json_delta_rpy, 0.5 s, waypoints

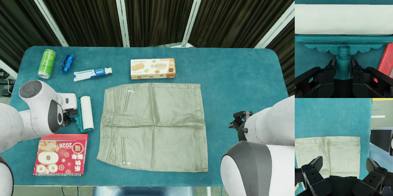R 333 -260 322, 1 -1 -100, -100 3 -1, 85. L 462 365 19, 0 1 -100, -96 -27 0, 26. Camera 242 -4 885, 36 1 -93, 5 -100 1

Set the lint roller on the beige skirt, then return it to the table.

{"left": {"position": {"x": -2.0, "y": -2.0, "z": -2.9}, "rotation": {"roll": -0.5, "pitch": 0.0, "yaw": 0.0}, "grip": 0.70}}
